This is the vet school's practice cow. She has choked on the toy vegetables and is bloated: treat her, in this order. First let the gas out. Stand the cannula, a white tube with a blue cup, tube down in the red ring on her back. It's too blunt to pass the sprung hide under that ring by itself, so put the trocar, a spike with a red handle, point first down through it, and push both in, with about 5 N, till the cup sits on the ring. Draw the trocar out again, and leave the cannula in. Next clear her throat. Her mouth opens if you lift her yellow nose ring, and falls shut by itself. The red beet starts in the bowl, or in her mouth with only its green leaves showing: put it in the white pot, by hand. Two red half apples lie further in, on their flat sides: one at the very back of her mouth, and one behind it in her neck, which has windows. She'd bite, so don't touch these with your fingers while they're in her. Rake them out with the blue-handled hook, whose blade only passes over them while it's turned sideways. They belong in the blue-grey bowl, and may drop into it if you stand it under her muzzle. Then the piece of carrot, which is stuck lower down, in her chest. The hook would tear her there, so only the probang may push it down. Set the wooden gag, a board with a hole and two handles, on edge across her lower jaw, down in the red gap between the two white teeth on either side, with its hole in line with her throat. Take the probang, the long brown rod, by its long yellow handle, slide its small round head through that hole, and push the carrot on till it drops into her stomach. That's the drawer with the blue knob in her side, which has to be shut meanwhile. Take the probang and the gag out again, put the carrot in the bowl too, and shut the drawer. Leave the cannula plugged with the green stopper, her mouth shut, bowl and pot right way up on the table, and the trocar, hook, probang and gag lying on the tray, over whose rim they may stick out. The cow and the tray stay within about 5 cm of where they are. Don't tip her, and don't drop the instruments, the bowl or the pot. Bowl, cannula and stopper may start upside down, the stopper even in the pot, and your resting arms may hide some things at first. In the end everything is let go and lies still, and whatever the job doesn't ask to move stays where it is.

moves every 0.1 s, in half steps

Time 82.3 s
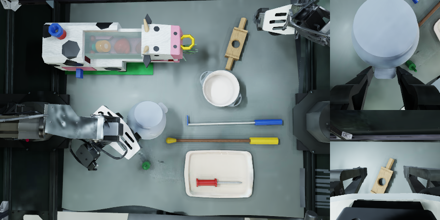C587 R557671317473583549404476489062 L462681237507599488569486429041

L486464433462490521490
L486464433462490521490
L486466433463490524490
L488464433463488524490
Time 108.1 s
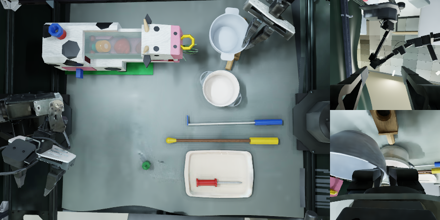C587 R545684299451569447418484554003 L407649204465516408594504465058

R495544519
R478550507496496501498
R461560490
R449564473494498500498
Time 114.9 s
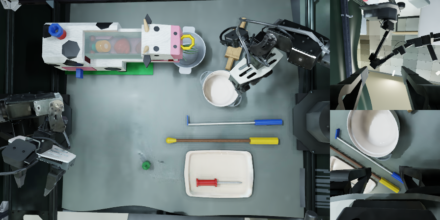C587 R547684267494592461420472447047 L407649204465516408594504465058

R529508458520458503500
R531508458520458503500
R530508462520458503500
R530510462518458502500
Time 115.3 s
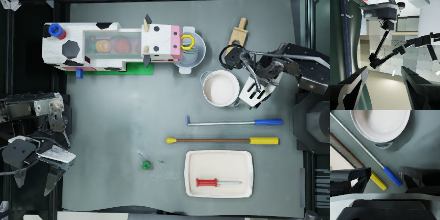C587 R553684260500596471437478426047 L407649204465516408594504465058

R530512462518458502500
R530514464517458504500
R530516464517458504500
R530516464518456502500
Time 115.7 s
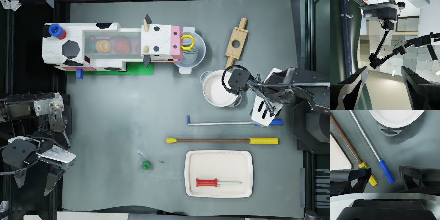C587 R559685253503598481458484411047 L407649204465516408594504465058

R529518466518456502500
R529522466518456502500
R531530468516458504500
R530534470516458504500
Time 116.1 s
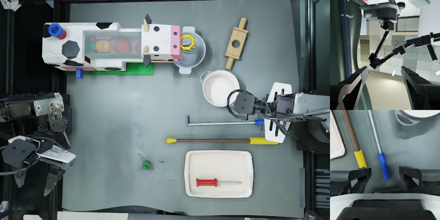C587 R564688247503600492482492402047 L407649204465516408594504465058

R525544475514464503500
R519546480510470500500
R516544487508476500500
R510540494507486498500
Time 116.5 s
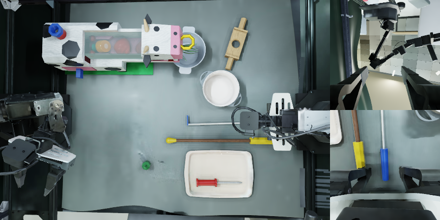C587 R568695244502600498499498400047 L407649204465516408594504465058

R505536497505492497500
R502532499
R502528499
R502526499
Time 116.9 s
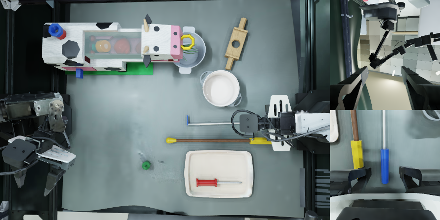C587 R568699244502600499501499400047 L407649204465516408594504465058

R502526499
R502522499
R498512500500498498500
R496506499
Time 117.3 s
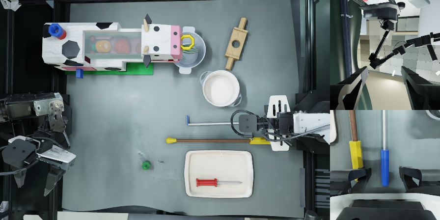C587 R568700244501600499501499400047 L407649204465516408594504465058

R498506500
R498506500
R498506500
R498506500
R498506500
R496504499
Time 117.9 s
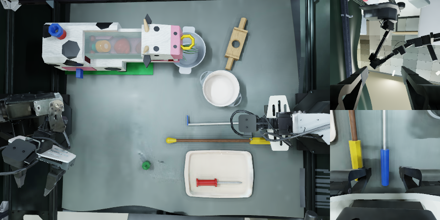C587 R569701244503600499501499400047 L407649204465516408594504465058

R496502499
R496498499
R494498500
R496498501
R494498500
R494498500
R496498501
R496498501
R496498501
R496498501
R496498501
R494498500
R496498501
R496498499
R496498499
R496498499
R496498499
R496498501
R496498501
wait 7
R504520499
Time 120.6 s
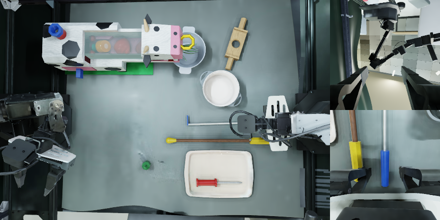C587 R568701244502600499502499400047 L407649204465516408594504465058

R509536498499502498500
R513536499
R515534500
R513532499
